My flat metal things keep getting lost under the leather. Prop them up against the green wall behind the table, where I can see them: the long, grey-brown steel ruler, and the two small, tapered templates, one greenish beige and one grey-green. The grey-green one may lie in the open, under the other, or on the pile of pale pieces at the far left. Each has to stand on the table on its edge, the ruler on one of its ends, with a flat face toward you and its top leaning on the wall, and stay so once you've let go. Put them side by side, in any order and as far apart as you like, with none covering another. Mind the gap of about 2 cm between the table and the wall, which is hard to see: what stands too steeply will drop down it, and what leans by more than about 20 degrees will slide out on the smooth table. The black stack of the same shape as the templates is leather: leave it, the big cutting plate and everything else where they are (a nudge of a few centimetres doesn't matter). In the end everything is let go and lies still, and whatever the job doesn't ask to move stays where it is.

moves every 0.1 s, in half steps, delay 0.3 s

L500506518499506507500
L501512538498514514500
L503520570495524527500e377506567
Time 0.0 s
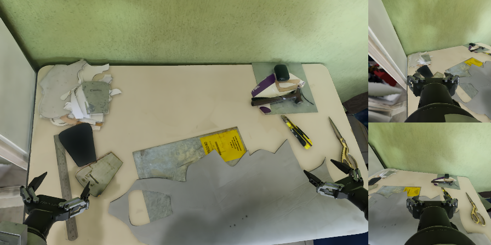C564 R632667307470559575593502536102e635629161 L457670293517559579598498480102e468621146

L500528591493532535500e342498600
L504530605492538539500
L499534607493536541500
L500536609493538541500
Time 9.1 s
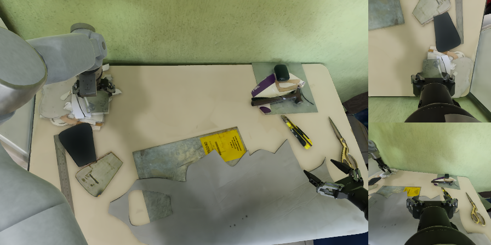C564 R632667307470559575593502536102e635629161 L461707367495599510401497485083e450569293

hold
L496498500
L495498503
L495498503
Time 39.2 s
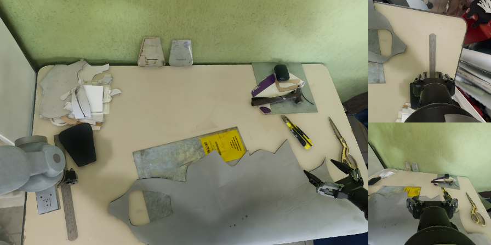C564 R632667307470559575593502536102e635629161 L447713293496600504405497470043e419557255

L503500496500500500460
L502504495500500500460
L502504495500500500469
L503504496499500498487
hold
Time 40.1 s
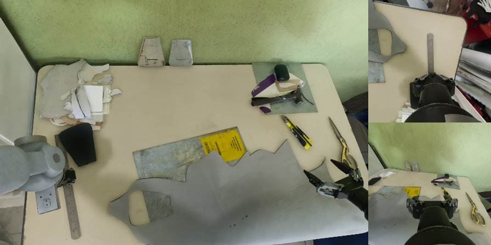C564 R632667307470559575593502536102e635629161 L447713293496600505405497470000e419557255

L501504497
L501502497
L500500500
hold
L500498500
L500496500
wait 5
L504496498497498499540
L505494497496498500540
L505496502496498500532
L506500504495498498512
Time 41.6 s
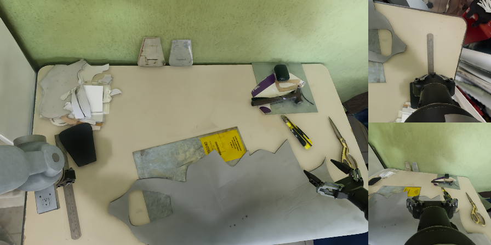C564 R632667307470559575593502536102e635629161 L447713293496600504405498469004e419557255

Le497506499
L497500504e495506494
hold
hold
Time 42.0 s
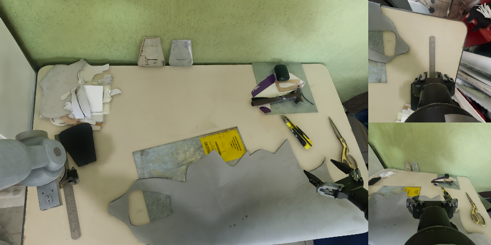C564 R632667307470559575593502536102e635629161 L449712293497600500405498468039e419557256

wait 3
L498502501
L498506501
L500508500
L501508502
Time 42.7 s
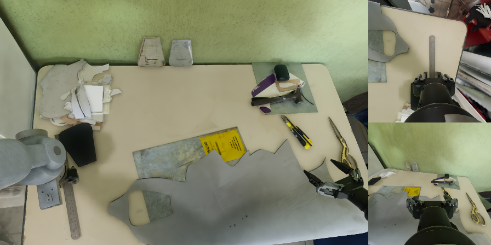C564 R632667307470559575593502536102e635629161 L448712293497600500405498468039e419557255

L502506504
L501502502
L501508502
L500506500
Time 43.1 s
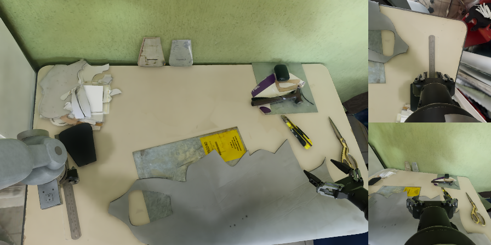C564 R632667307470559575593502536102e635629161 L448713293497600500405497468040e419558256

L500504500
L500502500
L500498500
L500494500
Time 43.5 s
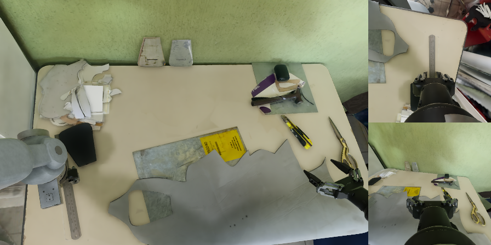C564 R632667307470559575593502536102e635629161 L448713293497600500405497468040e419558256

L500496500
L502500499
L503504496
L503506496
L502506499
L501504502
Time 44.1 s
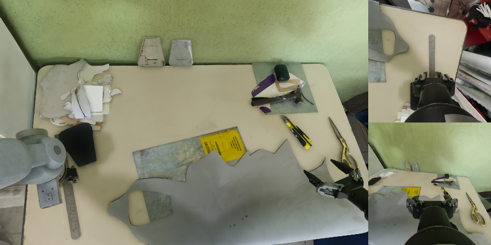C564 R632667307470559575593502536102e635629161 L448712293497600500405497468040e419558255

L501500502
L500498500
L500496500
L501500502
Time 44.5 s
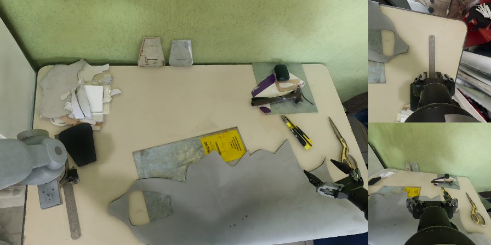C564 R632667307470559575593502536102e635629161 L448713293497600500405497468040e419558256

L503502501
L502504499
L503504501
L503504501
